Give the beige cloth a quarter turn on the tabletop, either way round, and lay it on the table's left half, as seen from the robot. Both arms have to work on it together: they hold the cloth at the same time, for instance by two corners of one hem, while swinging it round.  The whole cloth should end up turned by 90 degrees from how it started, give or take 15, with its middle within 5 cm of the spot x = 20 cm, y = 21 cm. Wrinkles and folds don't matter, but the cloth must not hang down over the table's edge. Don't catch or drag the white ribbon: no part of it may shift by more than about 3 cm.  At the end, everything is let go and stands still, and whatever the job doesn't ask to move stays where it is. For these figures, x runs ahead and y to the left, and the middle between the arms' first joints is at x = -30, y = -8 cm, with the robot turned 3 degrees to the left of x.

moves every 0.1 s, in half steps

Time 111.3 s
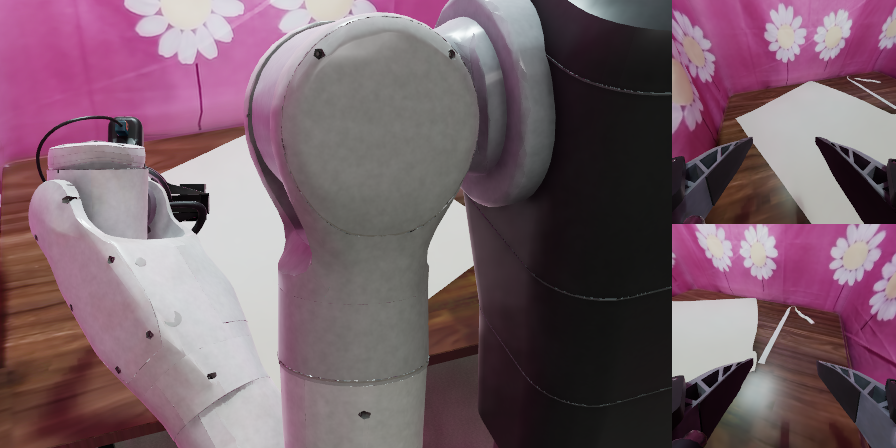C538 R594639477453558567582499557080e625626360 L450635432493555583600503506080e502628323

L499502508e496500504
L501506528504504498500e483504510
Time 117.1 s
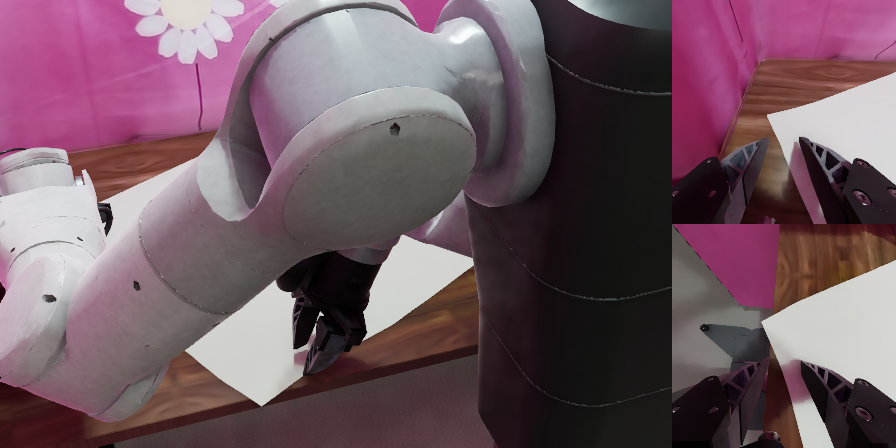C538 R494676411465593487465500594039e590632400 L406676470475569568594500534039e455613357

R500512498e500506478 L504512502
R500512498e498506476 L504512502
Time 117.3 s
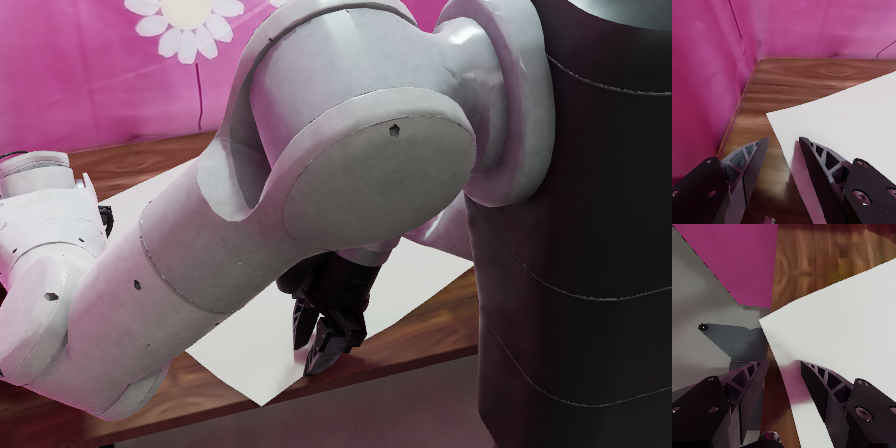C538 R494677412465593488465499594039e590632399 L406677470475569568594500534039e455613358

R499510492 L504512500
R501508494 L504510500
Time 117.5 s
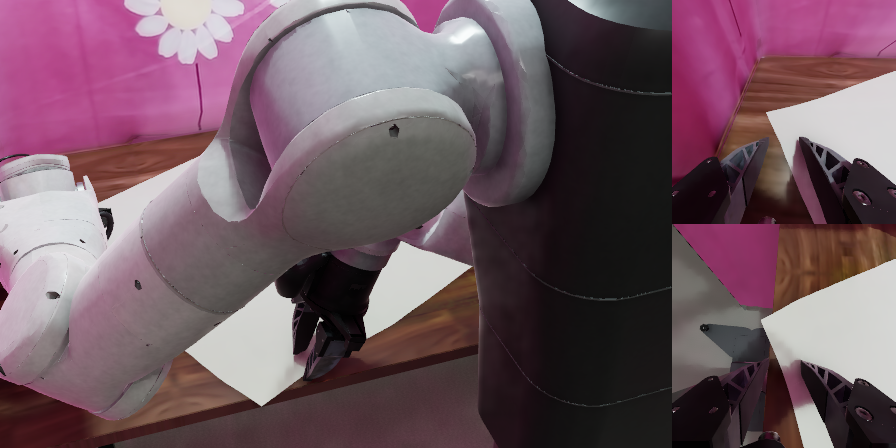C538 R494678411465593487465500594039e590632398 L406678470475569568594500534039e455613358

R500504498 L504506500
L504502502
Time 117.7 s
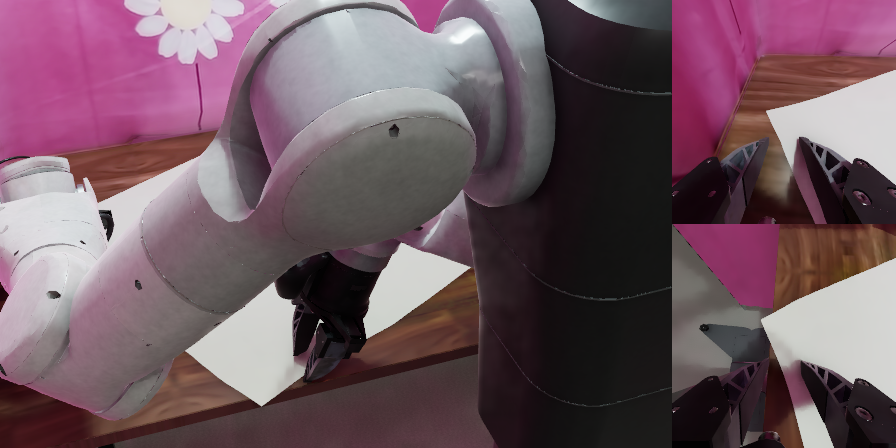C538 R494678411465593487465500594039e590632397 L406678470475569568594500534039e455613358

L506500503
L506500503
hold
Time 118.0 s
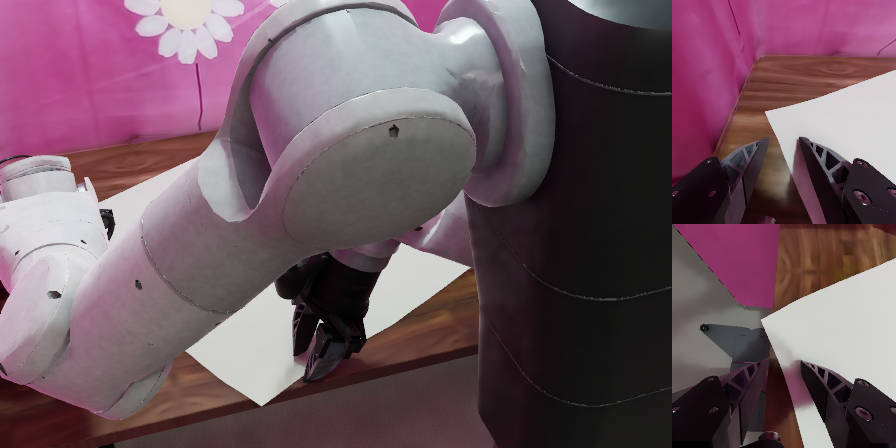C538 R494678411465593487465500594039e590632397 L406678470475569568594500534039e455613358

hold
hold
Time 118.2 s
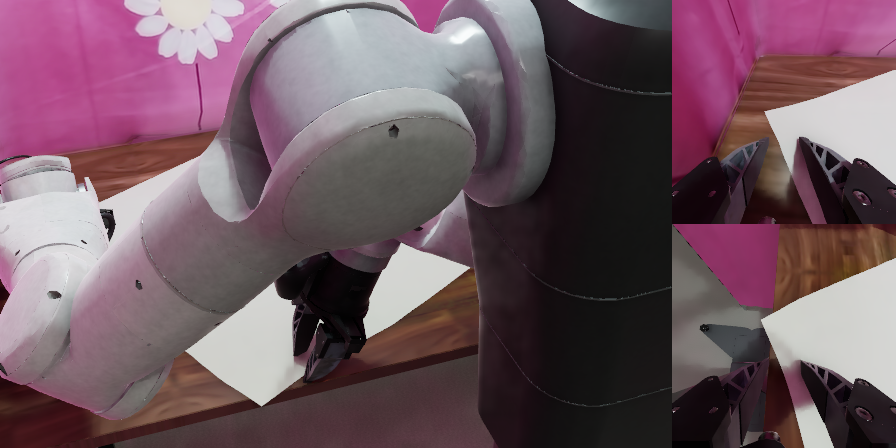C538 R494678411465593487465500594039e590632397 L407678470475569568594500534039e455613358

R500500500500500502461 L500500500500500500461
R500500500500500502461 L500500500500500500461
